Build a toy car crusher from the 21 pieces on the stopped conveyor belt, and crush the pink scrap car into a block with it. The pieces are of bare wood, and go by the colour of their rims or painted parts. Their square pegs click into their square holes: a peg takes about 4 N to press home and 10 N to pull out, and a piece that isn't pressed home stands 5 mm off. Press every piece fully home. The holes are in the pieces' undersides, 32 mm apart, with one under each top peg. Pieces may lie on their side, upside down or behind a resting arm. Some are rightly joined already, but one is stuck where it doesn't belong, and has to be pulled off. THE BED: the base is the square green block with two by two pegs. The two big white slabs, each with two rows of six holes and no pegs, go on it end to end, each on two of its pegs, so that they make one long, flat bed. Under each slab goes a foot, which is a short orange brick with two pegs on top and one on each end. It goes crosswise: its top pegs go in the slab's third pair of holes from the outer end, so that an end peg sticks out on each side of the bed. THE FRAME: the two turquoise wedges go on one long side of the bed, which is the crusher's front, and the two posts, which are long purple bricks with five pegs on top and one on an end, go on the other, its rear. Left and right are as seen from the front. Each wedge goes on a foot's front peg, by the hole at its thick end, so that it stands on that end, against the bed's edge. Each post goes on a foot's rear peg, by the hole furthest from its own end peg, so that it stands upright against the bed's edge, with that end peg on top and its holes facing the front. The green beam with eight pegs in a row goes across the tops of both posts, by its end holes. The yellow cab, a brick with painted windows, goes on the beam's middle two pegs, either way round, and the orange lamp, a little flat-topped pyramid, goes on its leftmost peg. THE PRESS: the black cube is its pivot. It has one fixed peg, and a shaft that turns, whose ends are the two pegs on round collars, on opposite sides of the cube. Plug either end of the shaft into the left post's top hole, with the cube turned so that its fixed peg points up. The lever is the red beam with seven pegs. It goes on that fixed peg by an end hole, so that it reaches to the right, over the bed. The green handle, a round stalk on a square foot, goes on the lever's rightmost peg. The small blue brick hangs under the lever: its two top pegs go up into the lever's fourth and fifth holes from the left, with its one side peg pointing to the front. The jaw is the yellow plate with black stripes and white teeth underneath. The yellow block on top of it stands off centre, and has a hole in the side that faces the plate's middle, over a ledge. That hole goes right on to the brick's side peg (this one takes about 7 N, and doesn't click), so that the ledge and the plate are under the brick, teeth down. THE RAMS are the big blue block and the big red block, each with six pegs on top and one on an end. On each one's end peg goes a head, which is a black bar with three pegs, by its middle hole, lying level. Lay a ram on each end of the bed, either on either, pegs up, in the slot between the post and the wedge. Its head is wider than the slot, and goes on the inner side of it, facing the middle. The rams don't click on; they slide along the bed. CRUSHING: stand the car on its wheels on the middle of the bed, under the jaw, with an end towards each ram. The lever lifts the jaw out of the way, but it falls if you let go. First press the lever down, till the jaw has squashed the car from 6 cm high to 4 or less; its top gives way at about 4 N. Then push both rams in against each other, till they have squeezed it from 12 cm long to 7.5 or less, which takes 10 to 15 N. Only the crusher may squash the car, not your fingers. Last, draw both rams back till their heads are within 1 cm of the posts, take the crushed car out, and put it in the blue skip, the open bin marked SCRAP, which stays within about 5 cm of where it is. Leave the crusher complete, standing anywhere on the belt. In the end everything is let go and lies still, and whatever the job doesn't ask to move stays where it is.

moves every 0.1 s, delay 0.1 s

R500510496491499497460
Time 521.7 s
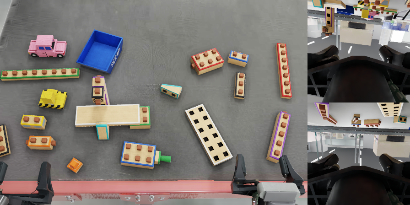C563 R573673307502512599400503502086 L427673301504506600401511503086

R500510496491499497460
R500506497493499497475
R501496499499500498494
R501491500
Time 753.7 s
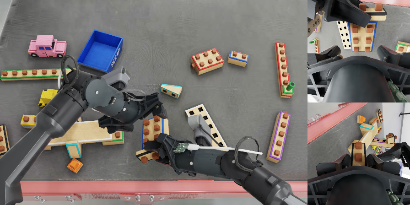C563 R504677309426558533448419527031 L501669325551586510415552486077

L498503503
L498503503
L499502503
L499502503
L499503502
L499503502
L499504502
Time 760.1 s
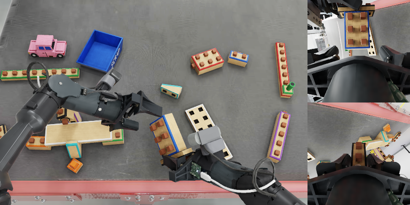C563 R517677307437564544422454457031 L502667325586551496449586504085

R501503508502503499490 L501498496
R501503508502503499490 L501498496
R501503508502503500490 L501498496
R500502509503502500490 L501498496
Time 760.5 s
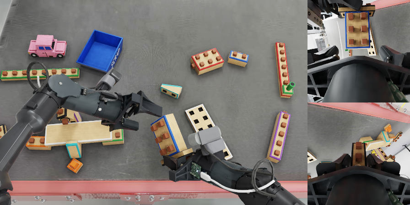C563 R518677307438565544422454458031 L502667325586551496449586504085

R500502509503502500490 L501498496
R501502509502502500490 L501499496
R501502509502503500490 L500499495
R500502508502503500490 L500499495
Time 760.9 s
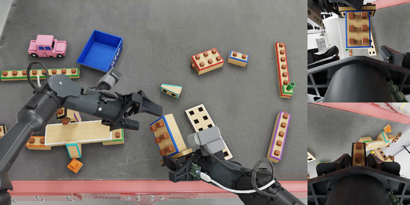C563 R517677307437564544422454457031 L503667325586551496449586504085

R500502508502503500490 L500499495
R501502509502503500490 L500499495
R501502509502502500490 L500499495
R501502509502502500490 L500499495
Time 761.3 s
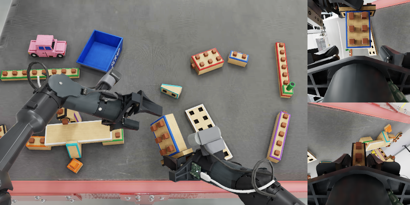C563 R518677307438565544422454457031 L503667325586551496449586504085

R500502508502502500490 L500500495
R500502508502503500490 L500500495
R500503508502503500490 L500499495
R501502508502503500490 L500500495
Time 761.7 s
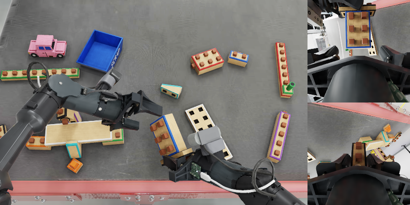C563 R517677307438565544422454458031 L503667325586551497449586504085

R501502508502503500490 L500500495
R501502508502503500490 L500499495
R501502508502502500490 L500500495
R500502508503502500490 L500500495
